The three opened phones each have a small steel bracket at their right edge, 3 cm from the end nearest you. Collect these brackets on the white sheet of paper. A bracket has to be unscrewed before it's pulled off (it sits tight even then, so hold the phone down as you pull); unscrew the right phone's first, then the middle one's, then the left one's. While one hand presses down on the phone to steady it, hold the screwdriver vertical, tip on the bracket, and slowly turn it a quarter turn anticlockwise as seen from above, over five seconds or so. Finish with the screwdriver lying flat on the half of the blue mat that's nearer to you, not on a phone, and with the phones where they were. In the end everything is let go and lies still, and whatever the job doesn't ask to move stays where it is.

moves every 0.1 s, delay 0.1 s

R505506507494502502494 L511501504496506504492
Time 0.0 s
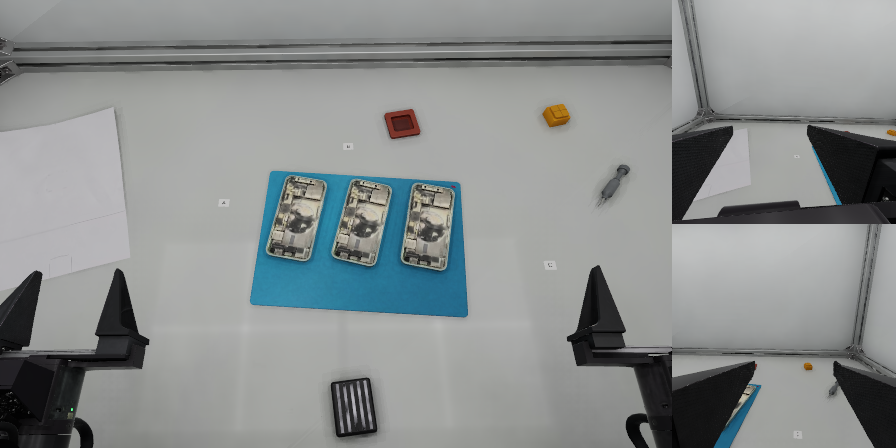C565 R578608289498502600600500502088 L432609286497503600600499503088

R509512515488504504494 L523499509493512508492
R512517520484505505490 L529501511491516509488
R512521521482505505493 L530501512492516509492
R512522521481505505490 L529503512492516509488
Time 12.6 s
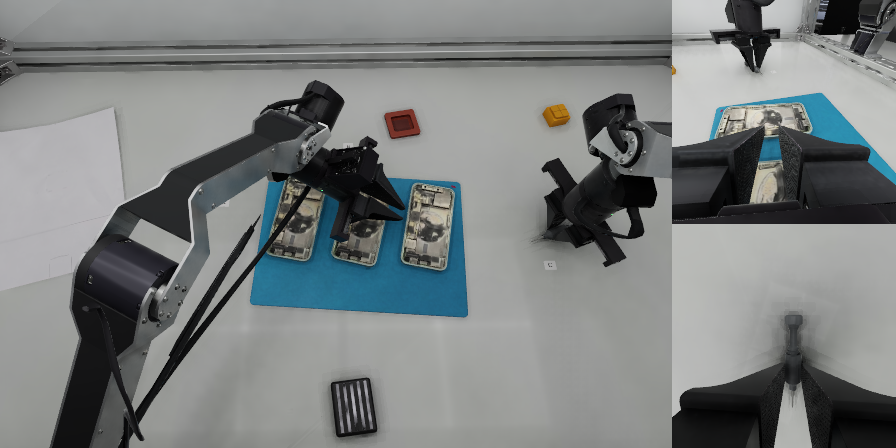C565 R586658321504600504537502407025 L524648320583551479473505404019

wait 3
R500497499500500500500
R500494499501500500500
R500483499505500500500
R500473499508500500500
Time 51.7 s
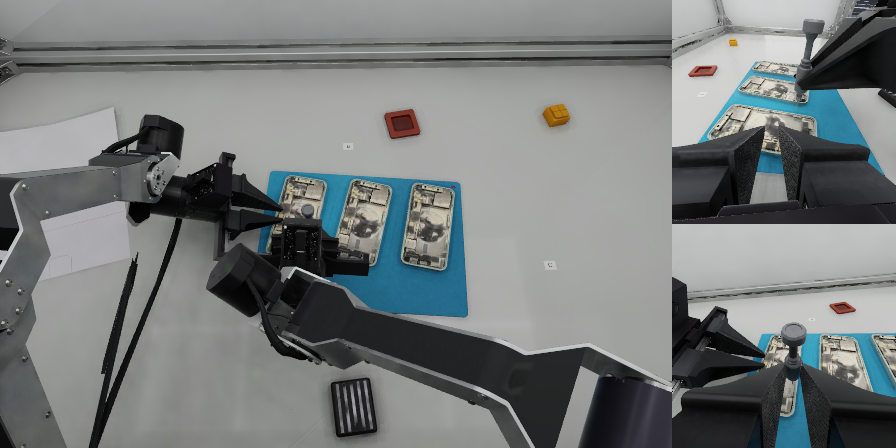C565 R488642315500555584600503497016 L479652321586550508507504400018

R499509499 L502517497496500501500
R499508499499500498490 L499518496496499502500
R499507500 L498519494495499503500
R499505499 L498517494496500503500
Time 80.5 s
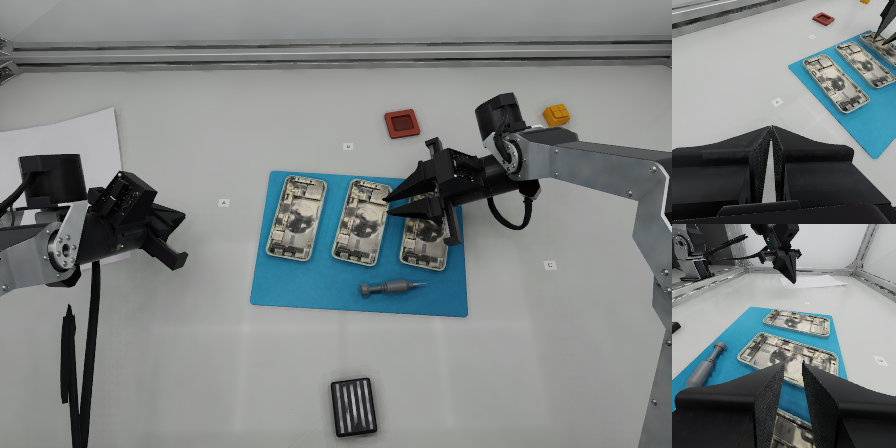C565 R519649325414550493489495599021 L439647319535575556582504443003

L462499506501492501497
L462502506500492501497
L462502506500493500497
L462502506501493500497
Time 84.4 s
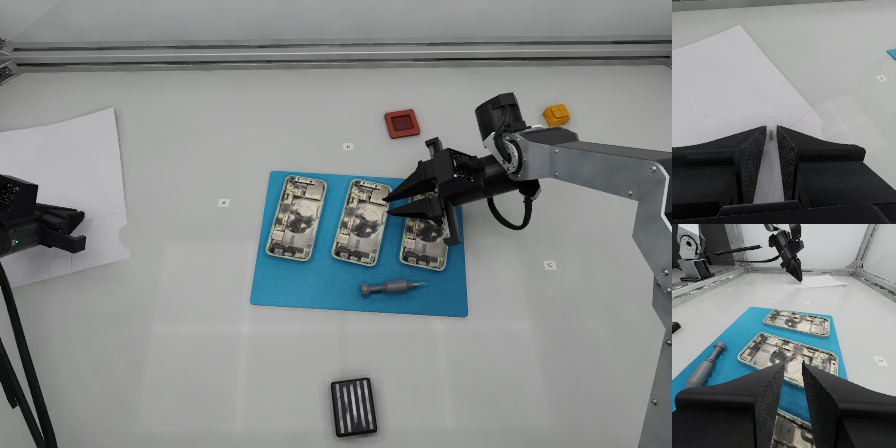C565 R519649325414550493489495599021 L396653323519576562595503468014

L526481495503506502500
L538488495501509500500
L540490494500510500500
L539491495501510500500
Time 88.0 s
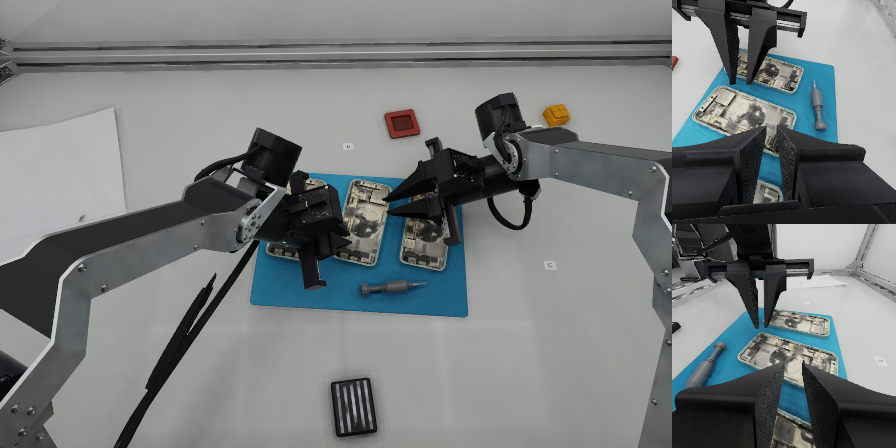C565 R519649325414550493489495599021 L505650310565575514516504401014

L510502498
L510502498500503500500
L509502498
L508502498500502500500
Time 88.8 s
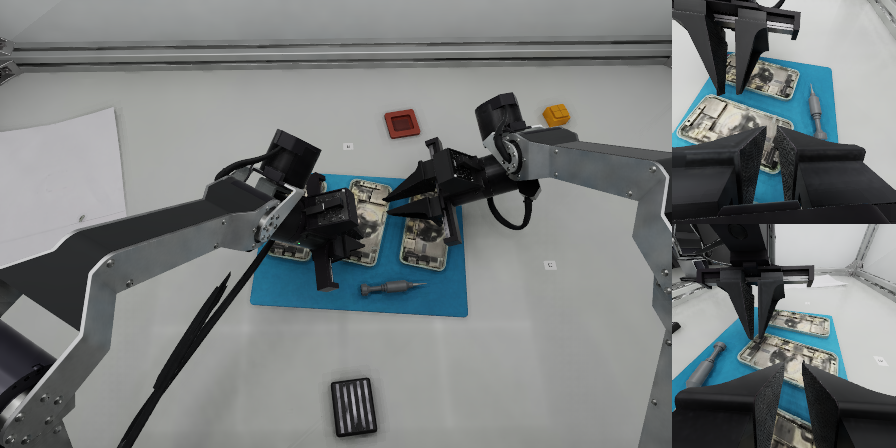C565 R519649325414550493489495599021 L510651309565575511512504401014

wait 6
R491507498498500499500 L509506500498500501500
R482514496497500499500 L519511501
R482516496 L518512500498501501500
R488514496498499499500 L510508502
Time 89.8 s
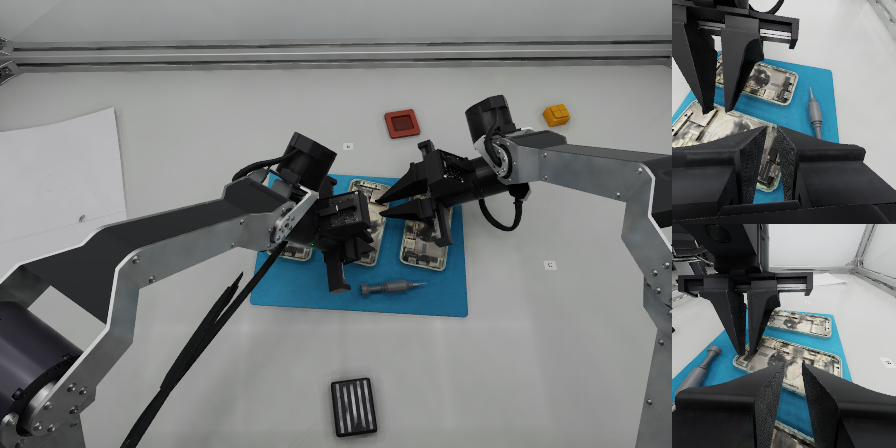C565 R514652324414550492489498599021 L515654308565576508511501401014

R496513497497500499500 L504504504499499501500
R500513498498500498500 L501504503
R503515496497500497500 L498507500499500501500
R504516495497500496500 L496510497498500502500
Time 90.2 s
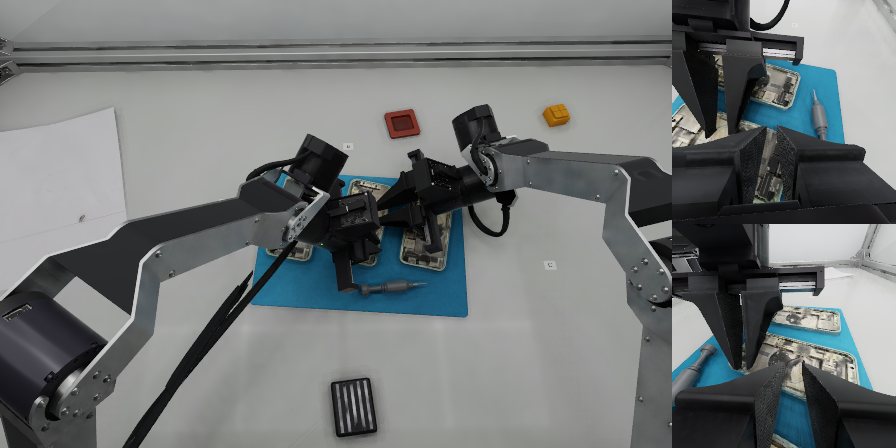C565 R513655323414551490489501599021 L516656309564576507511500401014

R504516495497501497500 L497507498
R503515496498501497500 L497506499
R503515496497501497500 L497506499
R504515496497500496500 L497506499
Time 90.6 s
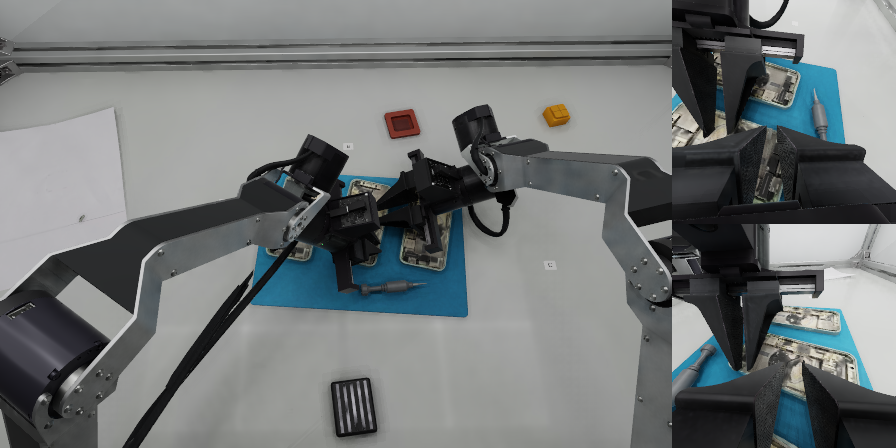C565 R513655323414551490489501599021 L516656309564576507511500401014

R504515496497500496500 L497506499
R503515496498501496500 L497506499499500501491
R503515496498501497500 L498505499499500501491
R504515496498501496500 L498505499
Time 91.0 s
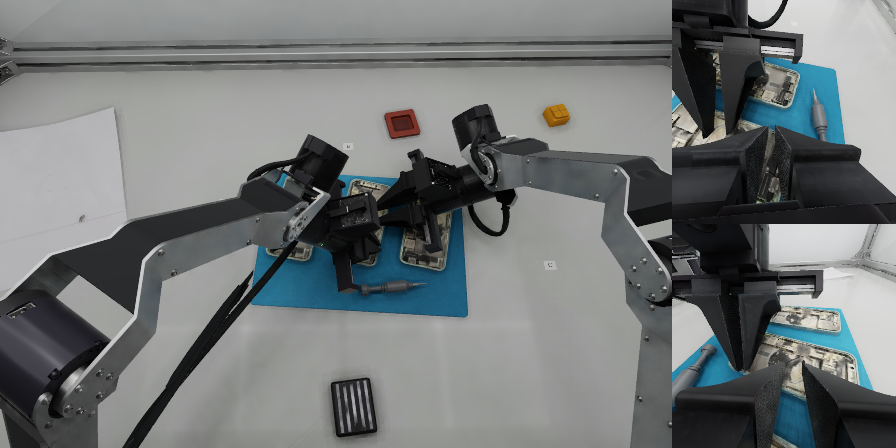C565 R513655323414551490489501599021 L516656310564576507511500401004

R504515495498500496500 L497505497
R504515496498500496500 L497505498
R504515496498501496500 L497505498
R504515496498501496500 L498505498499499502496
R504515495497501496500 L498505497
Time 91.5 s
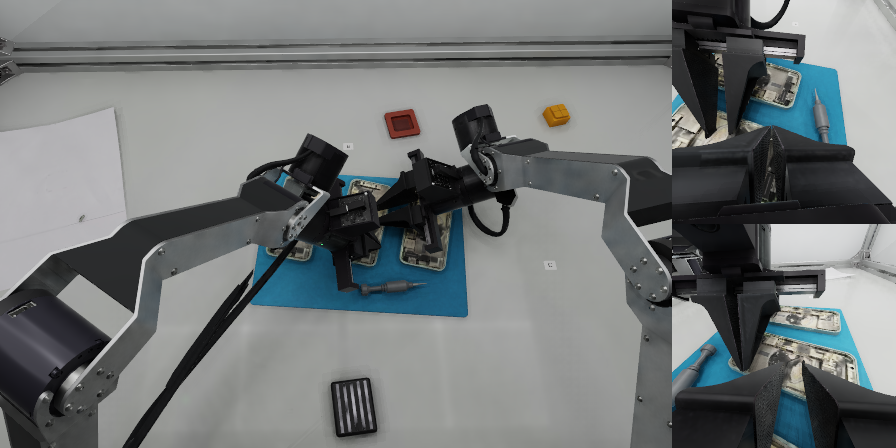C565 R513655323414550490489501599021 L516656310564576507511500401004

R504515496497501496500 L498505498
R504515495497500496500 L498504498
R504515496497500496500 L498504498
R503515496498501496500 L500499500500500500497
R504515496498501496500 L501495502502500499497
R504515495498501496500 L501495502
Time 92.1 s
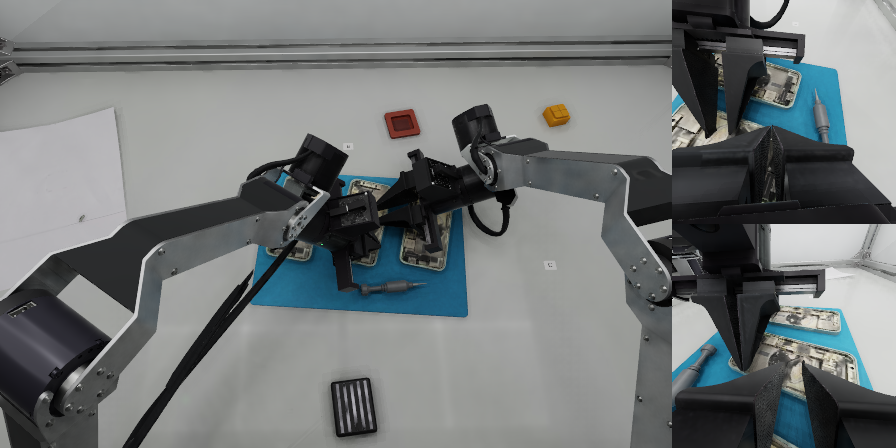C565 R513655323414551490489501599021 L516656310564576507511500401003

R504515495497500496500 L502492502
R504515496497500496500 L503490503503500498497
R503515496498501496500 L503487504503500497497
R503515496498501496500 L504485504504500497497
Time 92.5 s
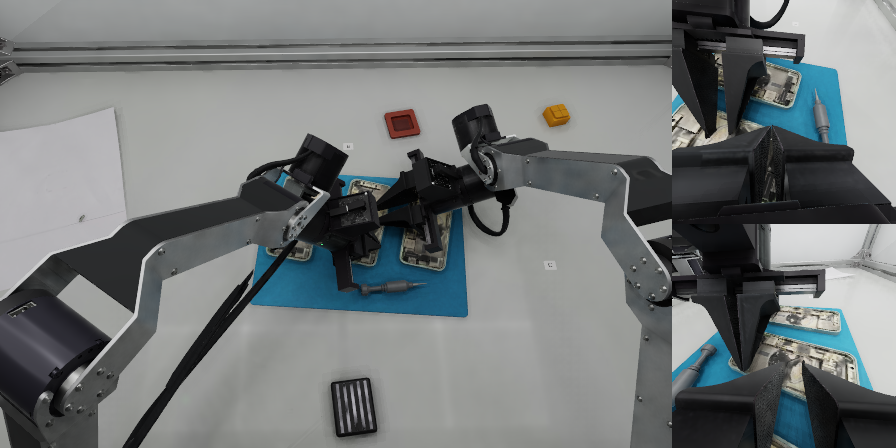C565 R513655323414551490489501599021 L516656310564576508511500401003

R504515495498501496500 L504484504504500497497
R504515495498500496500 L505482505504500496497
R504515496497500496500 L505480506505500496497
R504515496497501496500 L505479506505501495497
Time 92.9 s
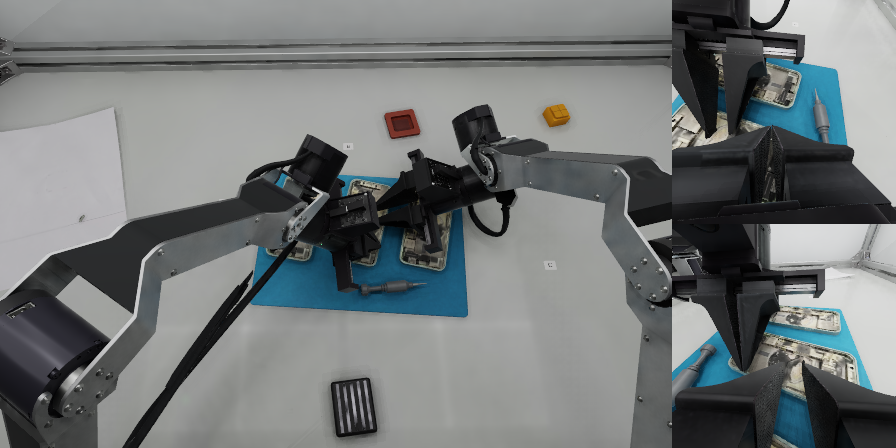C565 R513655323414551490489501599021 L516656310565576508511501401003

R504515496497501496500 L505479506505501495497
R504515496498501496500 L506479506505500496497
R504515495498501496500 L506480506505500496497
R504515495498501496500 L505479506504500496497
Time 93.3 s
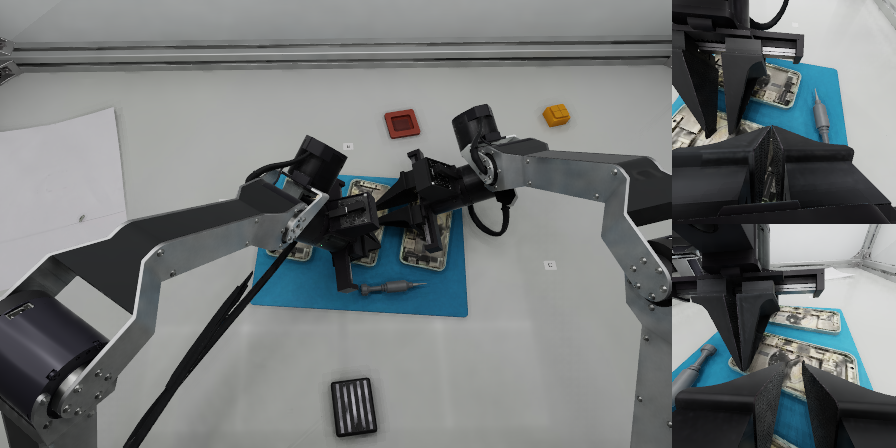C565 R513655323414551490489501599021 L516656310565576508511502401003

R504515495497501496500 L505479506504500496497
R504515495497500496500 L506479506504500496497
R504515496497500496500 L505481506504500496497
R504515496497501496500 L505484505503501496497
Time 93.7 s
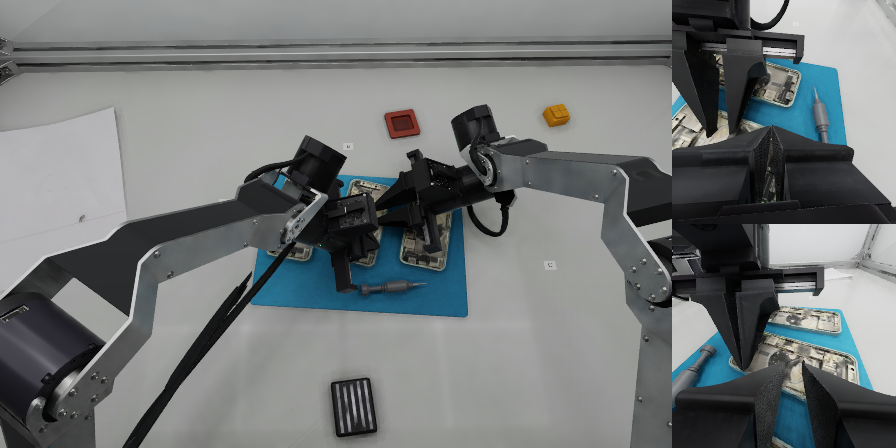C565 R513655323414551490489501599021 L515655310564576509512502401003

R504515496498501496500 L505485504503501496497
R504515496498501497500 L503493504
R505515495498501497500 L499506499
R505515495497501496500 L498509497
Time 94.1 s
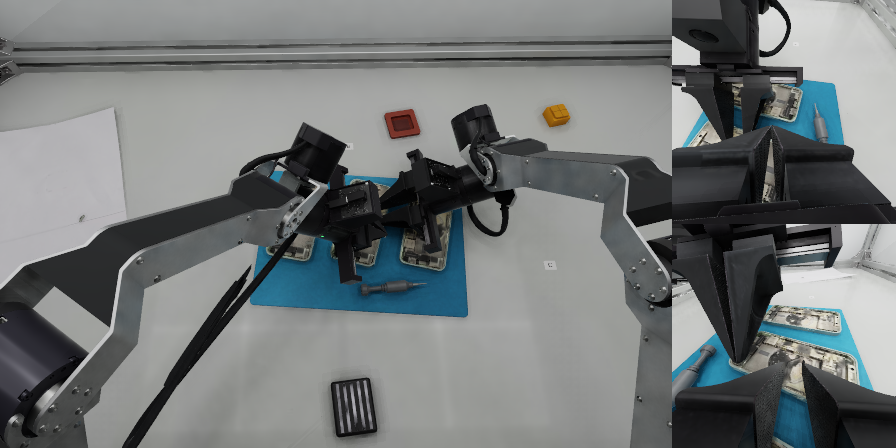C565 R513655323414550490489501599021 L518649312568572512511506401003

R504515496497501496500 L498507498
R504515496497501496500 L498507498
R505515496497501496500 L499506499
R505515496498501496500 L499505499
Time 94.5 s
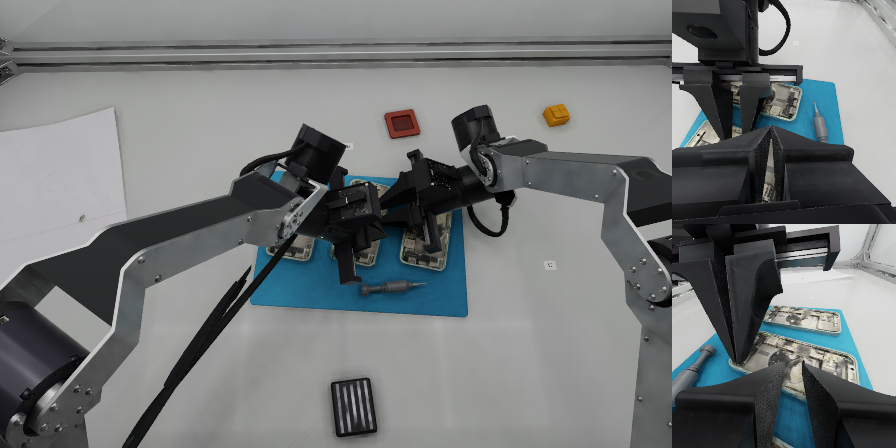C565 R513655323414550490489501599021 L517650311568573511511505401003

R504515496498501496500 L500502499
R504515496497501496500
R505515496497501496500
R505515496497501496500
R502504500500500498500 L489494499501500500497
R500494503502500500500 L478488497502500499497
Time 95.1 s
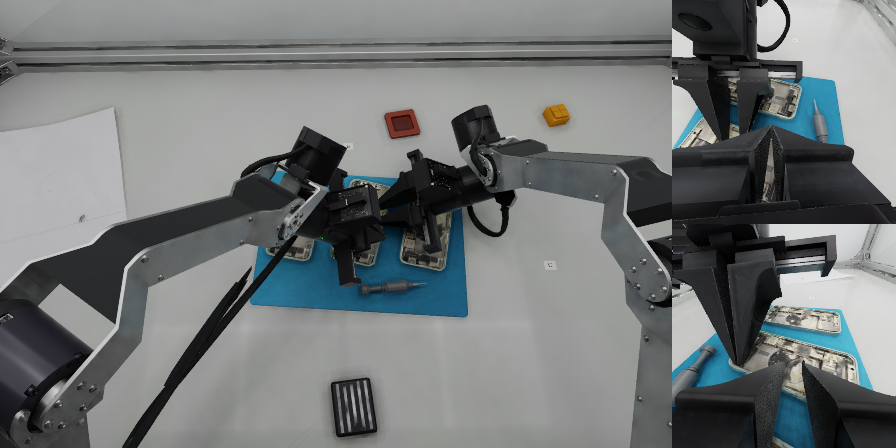C565 R513655323414550490489501599021 L516651311567573511510505401003

R500489502503500500500 L467484501502497499497
R500486502504500501500 L464481506502494499497
R500484501504500501500 L464485507501494500497
R494487501 L464490505501494500497
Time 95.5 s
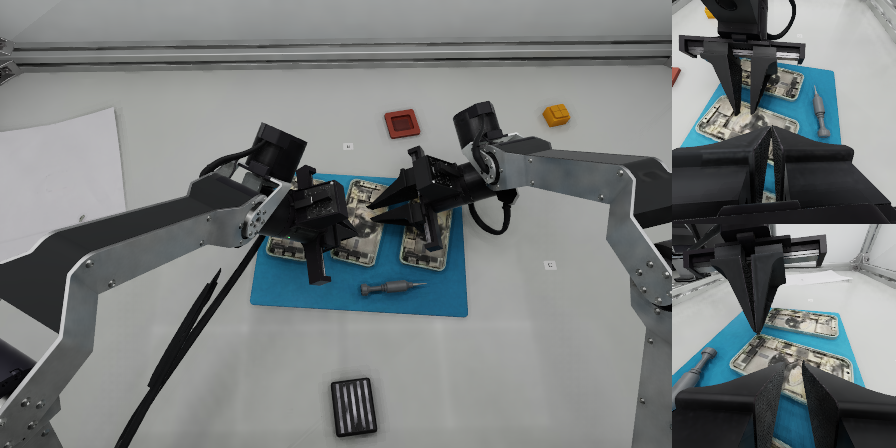C565 R513652323414550492489498599021 L503648312566573515516506402003

R488489502 L464491506501493500497
R483490502501500499500 L464491506501493500497
R481492502501501499500 L463491506501493500497
R480493503 L463492506501493500497
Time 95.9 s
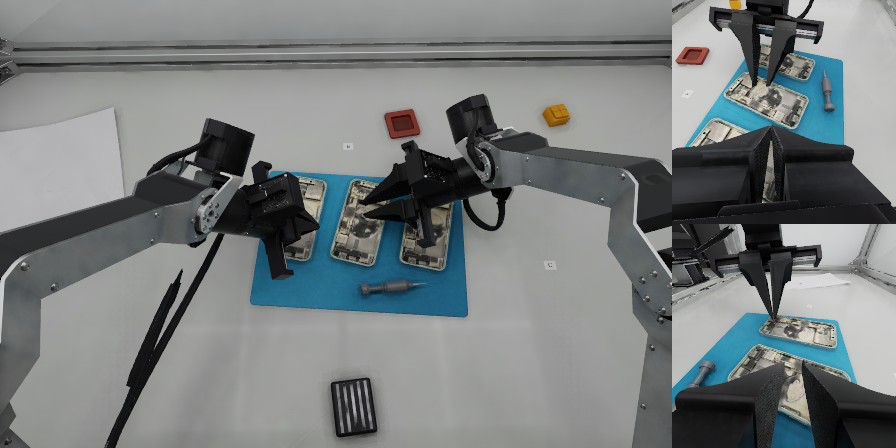C565 R508649324414551493491499600021 L489647314564574522526506404003

R480495503502501500500 L463493506500493500497
R480498503 L463493507500492500497
R479500502502501501500 L463493507501492500497
R479500502 L464493507502492500497
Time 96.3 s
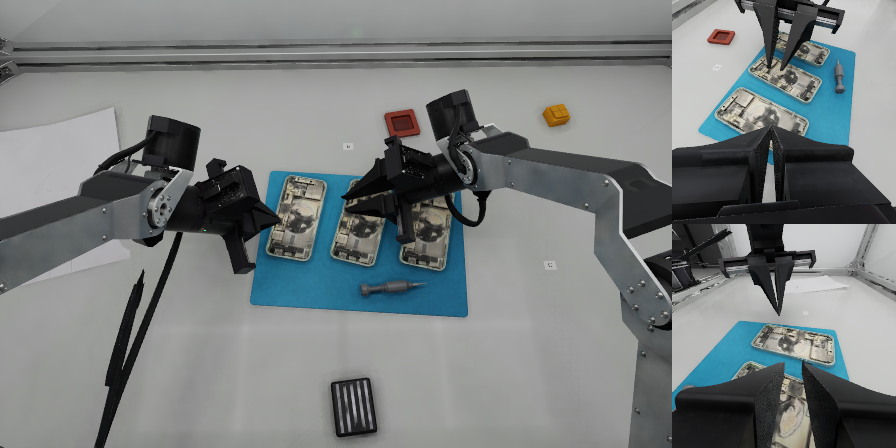C565 R501647325414550495493497600021 L474646317560575527536505407003

R481504502501501501500 L464494506501492500497
R481507502 L463494507501492500497
R482509502500501501500 L464493507501492500497
R488506501 L464494507501492500497
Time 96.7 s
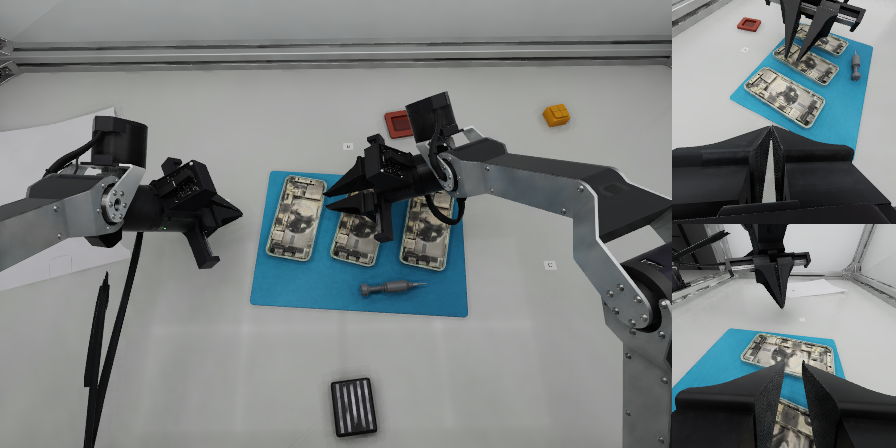C565 R494648326413549497495497600021 L460647319556576533546505411003

R495504500 L463494507501492500497
L463494508501492500497
L463495508501492500497
L463496509502493500497
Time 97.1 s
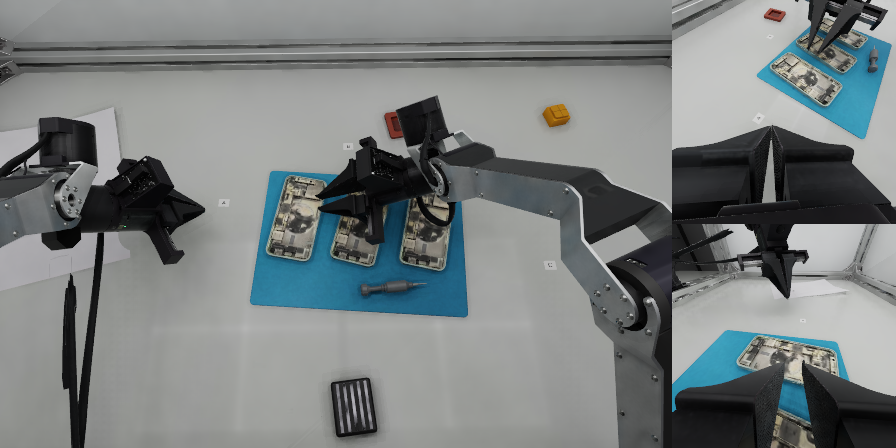C565 R492649326413549497494497600021 L446646321552576539556505417003

L463499508501493500497
L464502508499493499497
L464502508499493499497
L463501508500493500497
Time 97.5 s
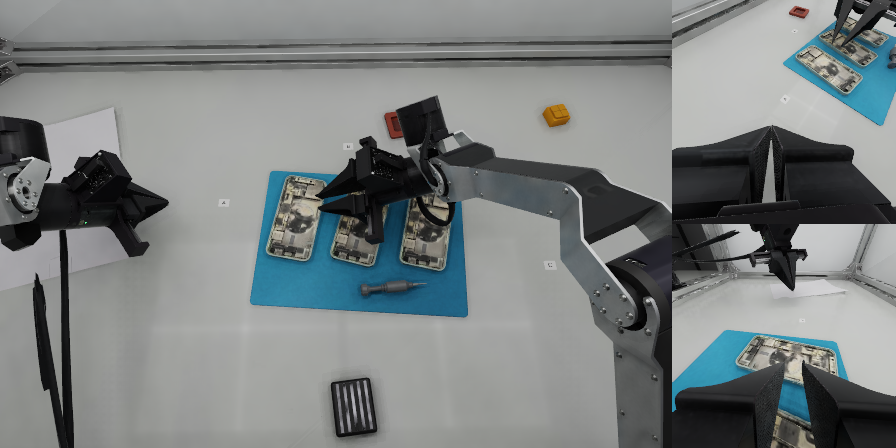C565 R492649326413549497495497600021 L431647324548576544563505423003

L463501508500493500497
L463502508500493500497
L463502508500494500497
L463502508501494499497
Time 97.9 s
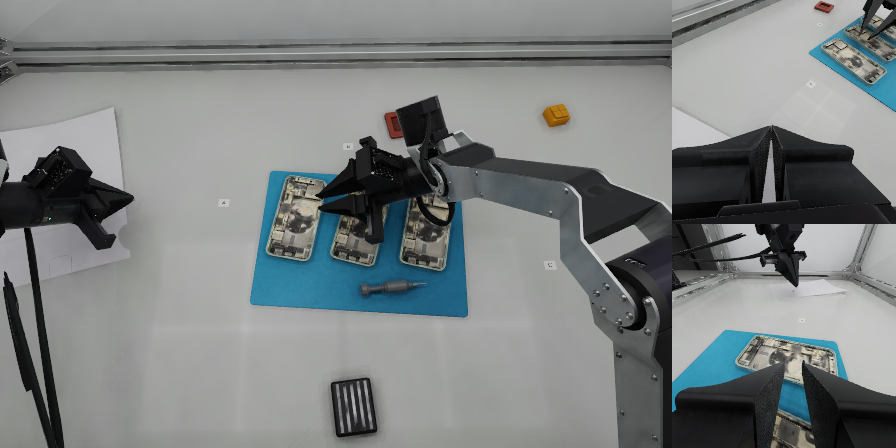C565 R492649326413549497495497600021 L417648326543576548570505429003

L462502509501494499497
L462503508500495500497
L465504508500496500497
L470504508501496500497
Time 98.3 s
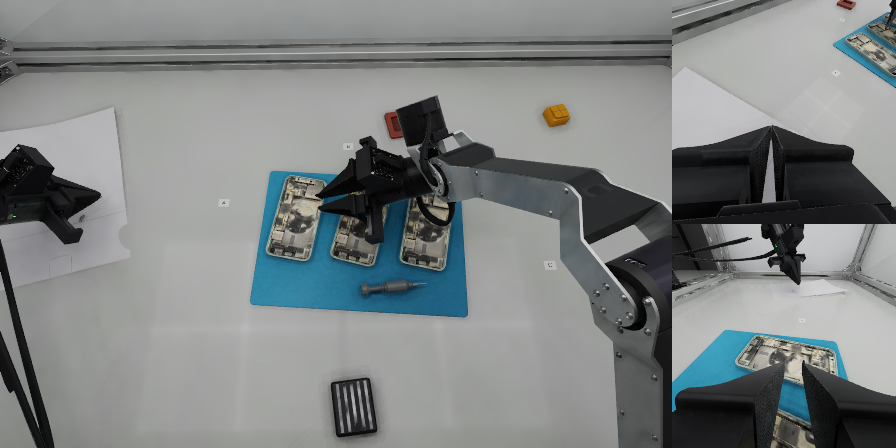C565 R492649326413549497495497600021 L403650329540576551575504434003

L475504506501497500497
L480503505500498500497
L484503504500498499497
L490501503
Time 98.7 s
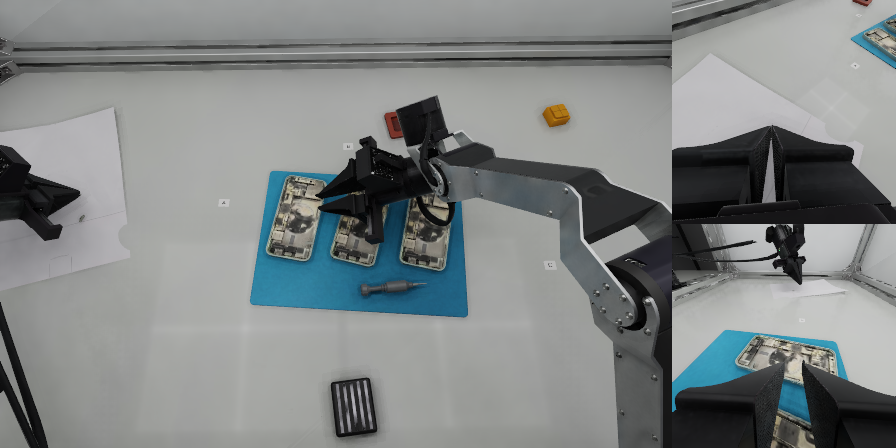C565 R492649326413549497495497600021 L395652330538576552578504437003

L496503501
L499505501499500499497
L500508501
L499508501
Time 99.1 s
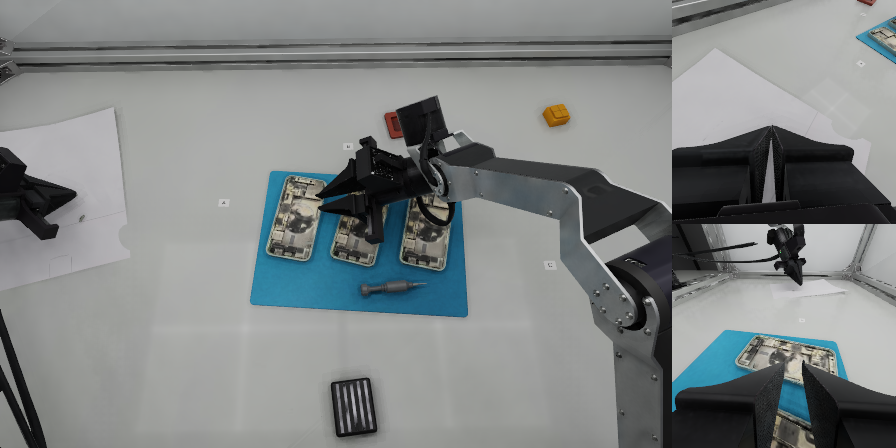C565 R492649326413549497495497600021 L394654330539576551578502437003

L499507501499500499497
L499506501
L499504501
L499502501
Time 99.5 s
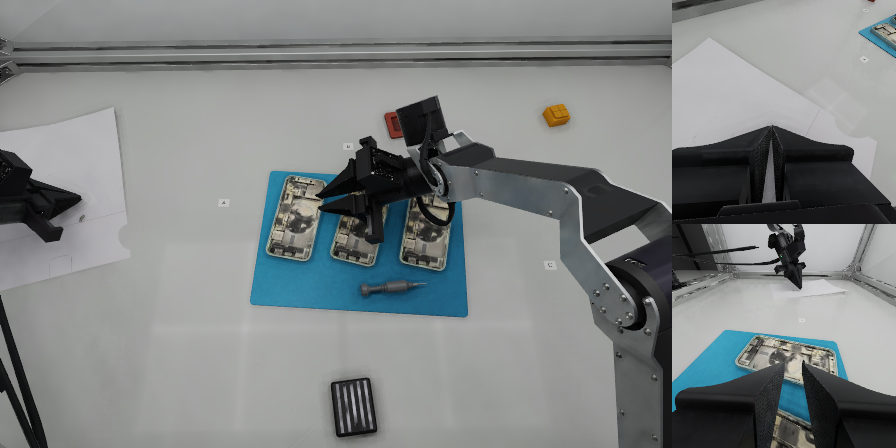C565 R492649326413549497495497600021 L394657330540577550578500437003

hold
hold
hold
hold
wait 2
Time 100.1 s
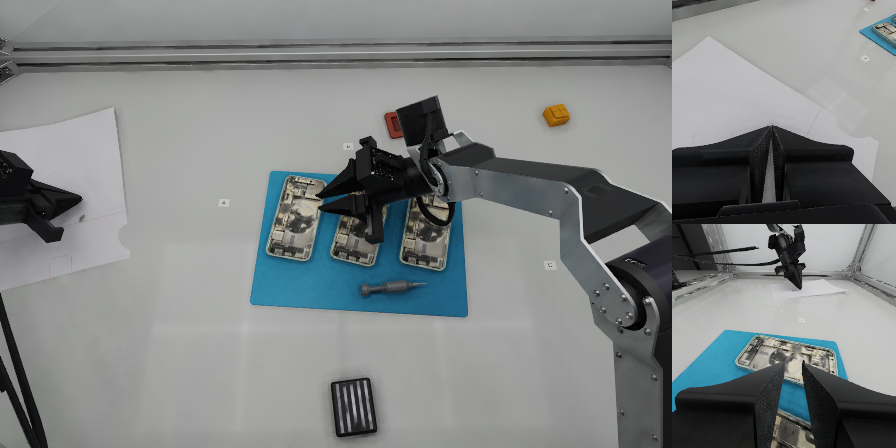C565 R492649326413549497495497600021 L394657330540577550578501437003

L500500500499500500514
L500499500499500500512
L500499500500500500509
hold
hold
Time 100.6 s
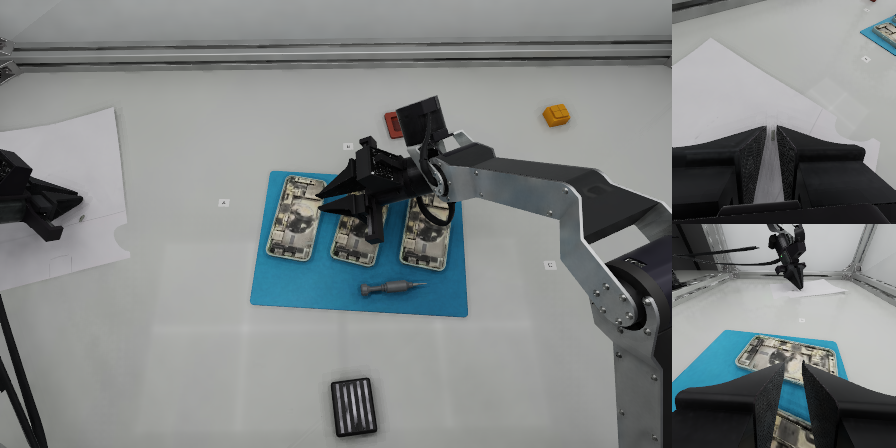C565 R492649326413549497495497600021 L394657331540577551578501437014

hold
L500496500
L500493500501500501500
L498482498503500502500
L496472496505500503500
L509472495505503503500
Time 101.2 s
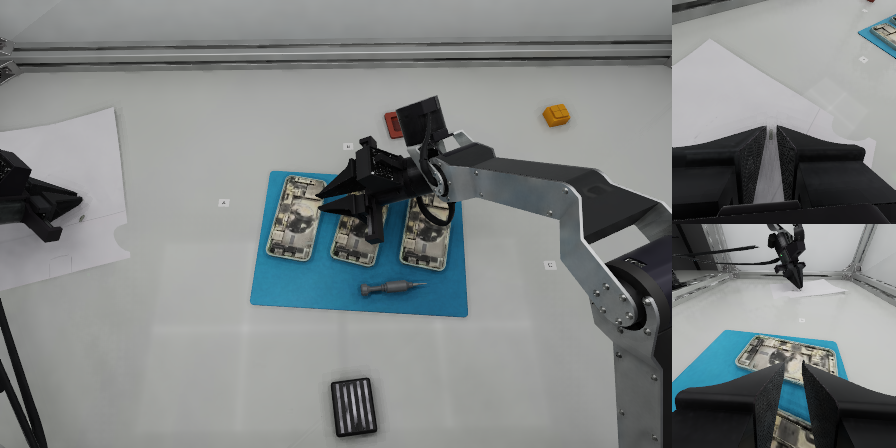C565 R492649326413549497495497600021 L394653330539576552578503437014

L525480494503505502500
L538488492500507500500
L540489493500508500500
L537490493501507500500
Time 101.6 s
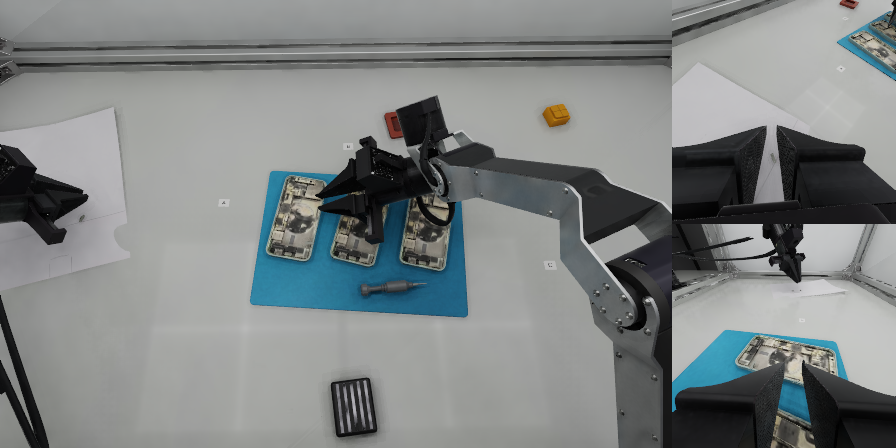C565 R492649326413549497495497600021 L404649327542576549573504431014

L538491492501508501500
L538493492501508501500
L538493493501508500500
L537494493502509500500
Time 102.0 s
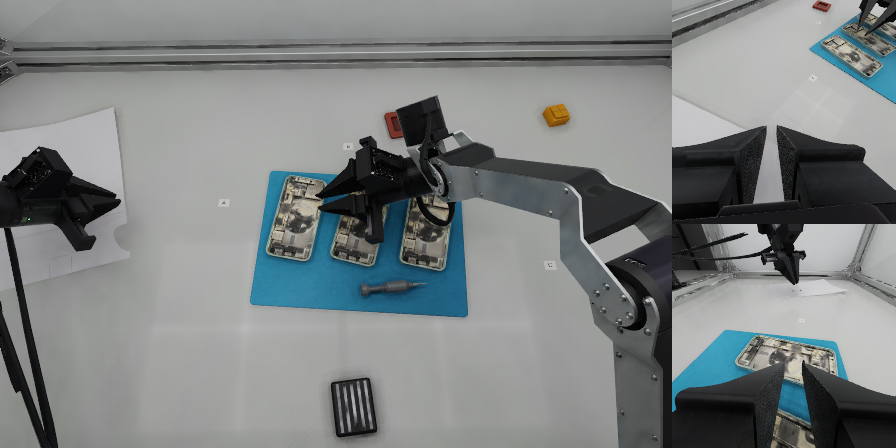C565 R492649326413549497495497600021 L419647324548576544565504424014

L537494493501509501500
L537494493502509501500
L538494494502510500500
L537496493501510500500
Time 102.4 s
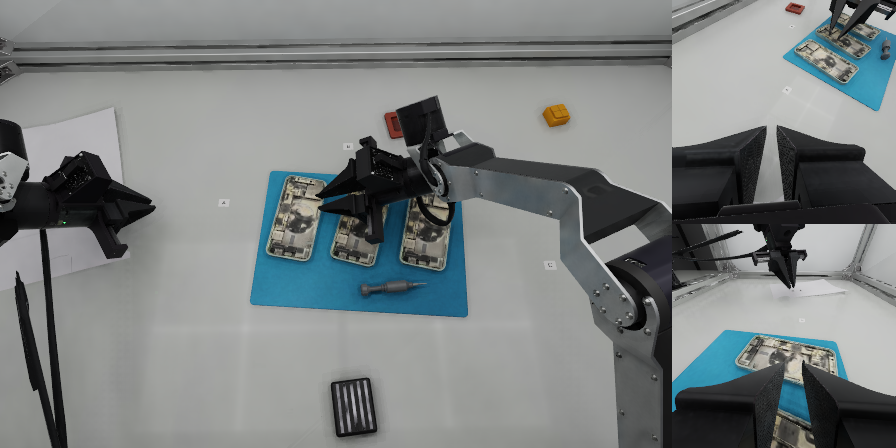C565 R492649326413549497495497600021 L433647321553576538555504416014

L537496493501510500500
L537495493502510501500
L537495493502510501500
L537496493502510500500
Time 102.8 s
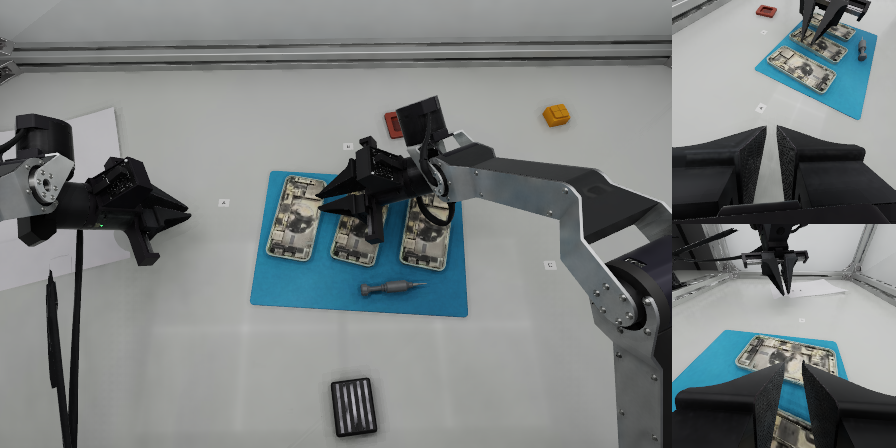C565 R492649326413549497495497600021 L447647318558576530542503410014

L537497493502510500500
L537498494502510500500
L538498494502511500500
L537499494501511500500
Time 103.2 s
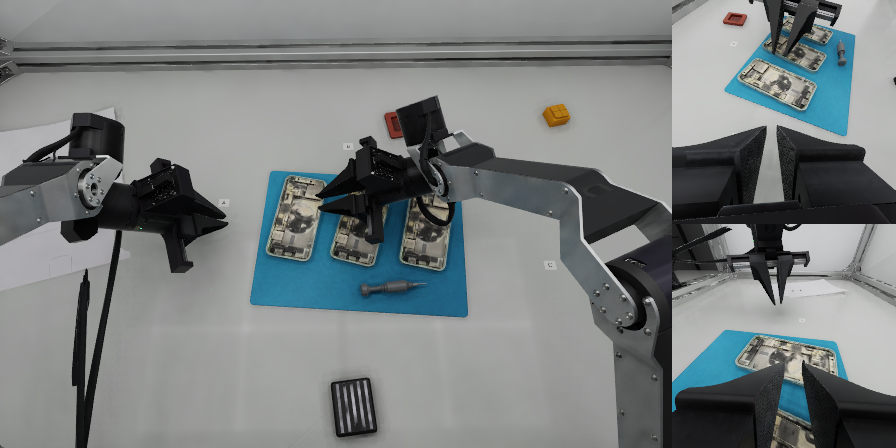C565 R492649326413549497495497600021 L461647315562576522529504404014

L537501494501511500500
L522502496500506500500
L519504496500505500500
L520504497500506500500
